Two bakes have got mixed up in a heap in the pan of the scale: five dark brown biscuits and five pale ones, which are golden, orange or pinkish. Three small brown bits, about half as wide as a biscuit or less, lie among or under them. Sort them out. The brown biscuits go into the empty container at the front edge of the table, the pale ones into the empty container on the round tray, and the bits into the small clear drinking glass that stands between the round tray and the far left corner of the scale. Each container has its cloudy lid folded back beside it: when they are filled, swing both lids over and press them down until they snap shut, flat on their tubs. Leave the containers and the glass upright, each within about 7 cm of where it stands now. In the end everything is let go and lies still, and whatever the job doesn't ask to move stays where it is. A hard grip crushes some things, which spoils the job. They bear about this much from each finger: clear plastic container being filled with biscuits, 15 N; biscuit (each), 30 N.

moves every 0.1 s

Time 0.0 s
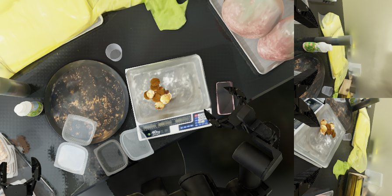C587 R561779266439557555566498575106e594791171 L376783209484528595599498517105e434801096

R491502504501498497460
R481504508503496495460
R464508514505492491460
R453510519507490487467
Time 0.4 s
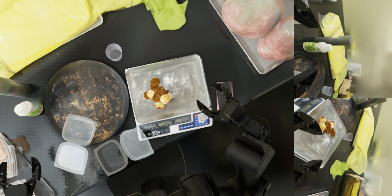C587 R552782271442560555561487578066e595790176 L376783209484528595599498517105e434801096

R440512522508487484484
R433514524508486482493
R432516523508485482500
R435515521508485483500
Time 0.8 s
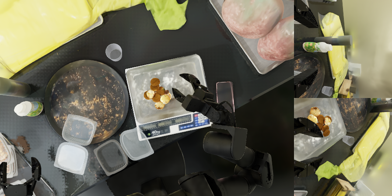C587 R527787282448567554540463584056e601781195 L376783209484528595599498517105e434801096

R452518513505484481500
R466519505503481479500
R484515500497480478500
R497511496490479477500e509426542
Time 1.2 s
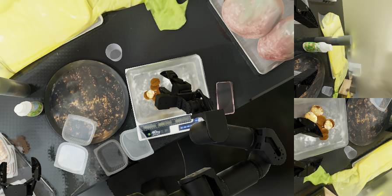C587 R515794282457582539503458591056e605763216 L376783209484528595599498517105e434801096

R505505498489480477500e503418537
R507502501492483481500
R508502501494488486500
R507504497493486484500
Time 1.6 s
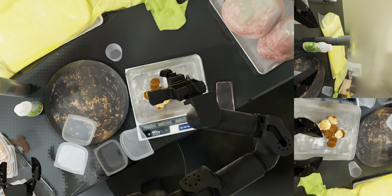C587 R518796281474595520472473592056e603746227 L376783209484528595599498517105e434801096

R505506493490482481500
R504507493490483482500
R504506495491485485500
R503504497494489489500
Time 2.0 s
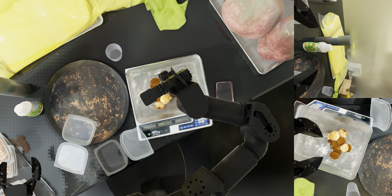C587 R521798278496600503447495585056e595751235 L376783209484528595599498517105e434801096

R502503498496493493500e492492509
R501501499498496496500e498490505
R502499502
hold
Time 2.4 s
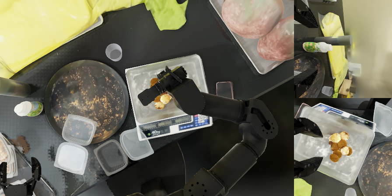C587 R521799277500600500443500582056e593749238 L376783209484528595599498517105e434801096

hold
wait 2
R498502501500496500500
R496503503500491500500
R493506505500484500500
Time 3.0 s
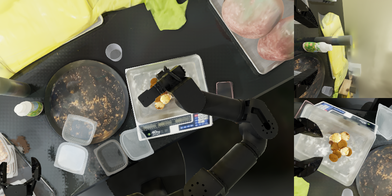C587 R520799278501600500434500576056e592749238 L376783209484528595599498517105e434801096

R491508506500479501500e498495503
R489510508500474501500e495496505
R489510511500470500500
R486511510500469500500
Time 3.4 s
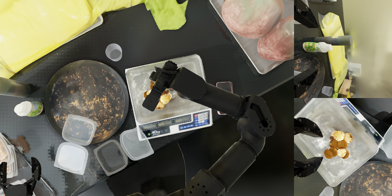C587 R515804281500600501410500543056e590749240 L376783209484528595599498517105e434801096

R486512510500470500500
R488510509500474500500
R489508508500478500500
R492506506500484500500e487494510
